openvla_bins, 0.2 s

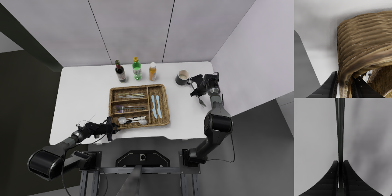R 333 -24 962, 1 32 95, 92 -37 12, 5. L -187 194 934, 52 14 85, -9 -97 22, 17. Camera 1012, 1 -35 -94

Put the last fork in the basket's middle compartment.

128 128 129 128 128 128 0 128 128 128 128 128 128 19
